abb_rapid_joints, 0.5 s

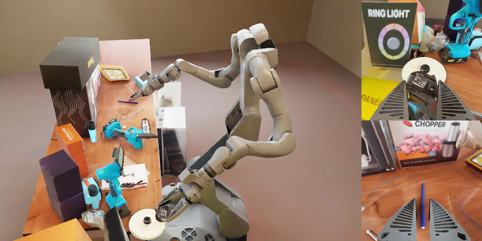R joints -82 -16 6 -115 39 -63 -30, 393 -351 36, 77 -17 -62, -22 -98 -1, 31. L joints 112 17 -45 -128 -34 60 0, 191 592 49, 75 30 -59, 38 -92 1, 76. Base. Camera 172 1645 1228, -3 -82 -56, -100 4 0
T_ROB_R: MoveAbsJ [-82.1,-16.4,5.7,-114.8,39.4,-63.1,-30.4], vmax, fine, tool0;
T_ROB_R: g_MoveTo 31.1;
T_ROB_L: MoveAbsJ [111.5,16.8,-44.5,-127.7,-34.2,60.1,0.0], vmax, fine, tool0;
T_ROB_L: g_MoveTo 75.5;
Set_base [0.0,0.0,0.0];

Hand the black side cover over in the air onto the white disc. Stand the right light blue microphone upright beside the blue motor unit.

T_ROB_R: MoveAbsJ [-82.1,-17.2,4.8,-112.8,39.4,-60.9,-29.9], vmax, fine, tool0;
T_ROB_R: g_MoveTo 32.2;
T_ROB_L: MoveAbsJ [111.2,18.4,-42.9,-124.7,-34.7,58.1,0.9], vmax, fine, tool0;
T_ROB_L: g_MoveTo 55.9;
Set_base [-0.1,0.0,0.0];
